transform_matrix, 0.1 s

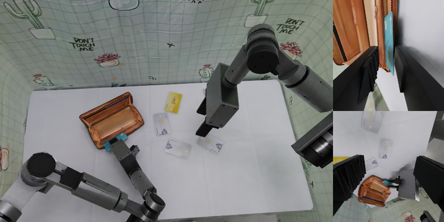R 420 -103 197, -23 28 -93, -94 17 28, 70. L 405 181 35, 67 48 -57, -51 -26 -82, 23. Camera 190 14 832, 39 -2 -92, -5 -100 0
right matrix: -0.236 -0.944 -0.230 0.420 -0.944 0.167 0.285 -0.103 -0.230 0.285 -0.930 0.197; gripper: 0.070
left matrix: 0.539 -0.505 0.674 0.405 -0.840 -0.262 0.475 0.181 -0.063 -0.822 -0.566 0.035; gripper: 0.023

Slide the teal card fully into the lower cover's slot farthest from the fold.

right matrix: -0.236 -0.944 -0.230 0.420 -0.944 0.167 0.285 -0.103 -0.230 0.285 -0.931 0.197
left matrix: 0.542 -0.503 0.673 0.407 -0.838 -0.263 0.478 0.185 -0.063 -0.823 -0.564 0.036; gripper: 0.030
